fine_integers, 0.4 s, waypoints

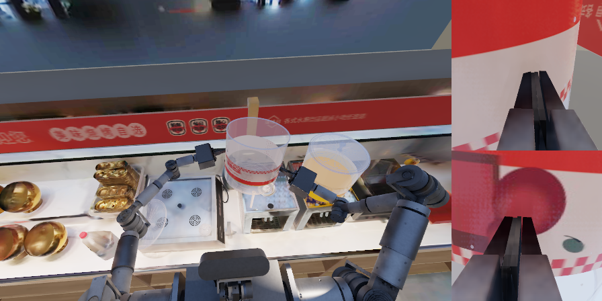R 520 -282 580, 61 78 13, -79 59 13, 0. L 672 -10 582, 20 -98 6, 97 19 -13, 0. Camera -79 12 1380, 69 -2 -73, -6 -100 -3
52026,-28152,58027,-5670,13890,8533,0,67247,-1016,58156,9479,13281,-11843,0

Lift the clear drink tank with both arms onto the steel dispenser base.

51924,-30504,58269,-5781,13557,7688,0,67129,-4016,58059,9245,12750,-11315,69
